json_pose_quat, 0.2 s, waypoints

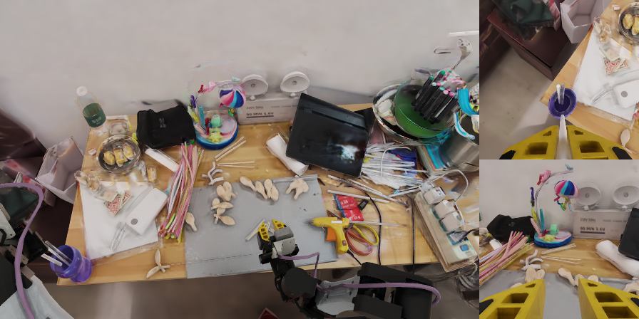R 260 -47 168, 98 22 1, 22 -98 -2, 24. L 188 483 355, 50 36 -79, 59 -81 1, 6. Camera -49 50 1061, 50 -3 -87, -6 -100 0
{"right": {"position": [0.260, -0.047, 0.168], "rotation": [0.084, -0.700, -0.072, -0.705], "gripper": 0.024}, "left": {"position": [0.188, 0.483, 0.355], "rotation": [0.097, -0.899, -0.295, -0.308], "gripper": 0.006}}

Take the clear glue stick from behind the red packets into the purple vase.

{"right": {"position": [0.259, -0.051, 0.161], "rotation": [0.073, -0.706, -0.080, -0.700]}, "left": {"position": [0.192, 0.486, 0.352], "rotation": [0.095, -0.904, -0.283, -0.306], "gripper": 0.000}}
